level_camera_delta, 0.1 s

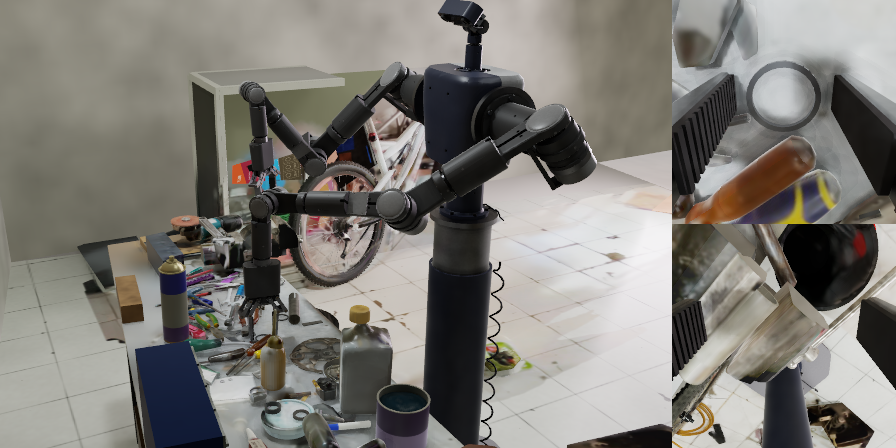R -215 713 2163, 7 100 2, 43 -5 90, 75. L -182 886 1624, -2 100 -2, 94 2 34, 53. Camera 901, 0 34 94, 100 0 0

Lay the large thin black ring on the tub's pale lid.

R500500500 L500503500500501500501
